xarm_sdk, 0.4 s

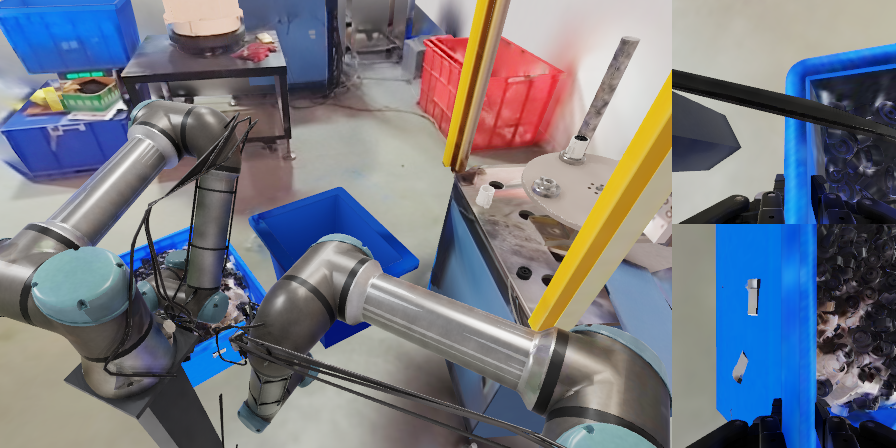R 340 376 217, 38 60 -71, 39 59 71, 30. L 177 492 220, -35 -3 -94, 53 82 -23, 24. Camera -193 -134 1236, 69 29 -66, 38 -92 0
right.set_servo_cartesian([340.2, 376.4, 216.9, 134.9, -0.6, 147.1])
right.set_gripper_position(288)
left.set_servo_cartesian([177.4, 492.4, 220.1, -166.4, -15.9, 143.3])
left.set_gripper_position(234)

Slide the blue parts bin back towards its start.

right.set_servo_cartesian([345.1, 383.2, 217.5, 134.8, -0.5, 147.0])
right.set_gripper_position(2)
left.set_servo_cartesian([185.9, 504.8, 220.3, -166.4, -15.9, 143.3])
left.set_gripper_position(0)
